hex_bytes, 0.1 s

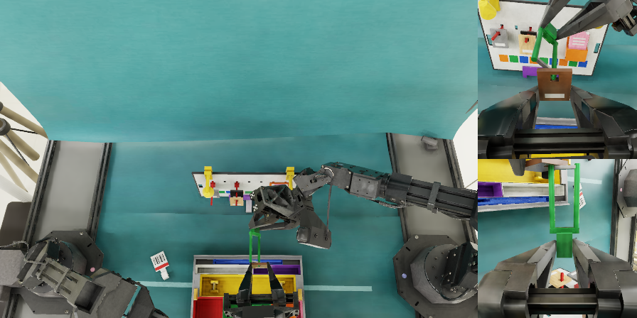R 24 827 225, -64 71 -31, -75 -66 4, 15. L 27 861 141, 1 19 98, 100 -8 1, 30. Camera 1031, -2 91 42, 100 2 0

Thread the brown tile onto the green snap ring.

800800800800800800FFF800800800800800800B27
